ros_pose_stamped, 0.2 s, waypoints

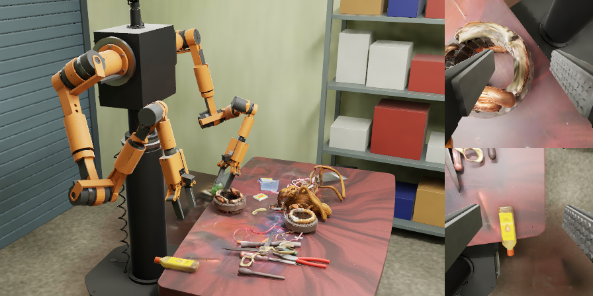R 370 -417 226, 25 -2 -97, -6 -100 0, 73. L 298 97 93, -26 -39 -88, -82 57 0, 55. Camera 938 -1681 939, -32 88 -34, 94 34 0
right_pose: {position: {x: 0.3697, y: -0.4174, z: 0.2263}, orientation: {x: 0.991, y: -0.030, z: 0.128, w: 0.004}}
right_gripper: {position: 0.0726}
left_pose: {position: {x: 0.2985, y: 0.0972, z: 0.0934}, orientation: {x: 0.452, y: -0.858, z: 0.114, w: 0.215}}
left_gripper: {position: 0.0545}

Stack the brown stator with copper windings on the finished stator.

left_pose: {position: {x: 0.2975, y: 0.0973, z: 0.0813}, orientation: {x: 0.453, y: -0.858, z: 0.113, w: 0.213}}
left_gripper: {position: 0.0559}
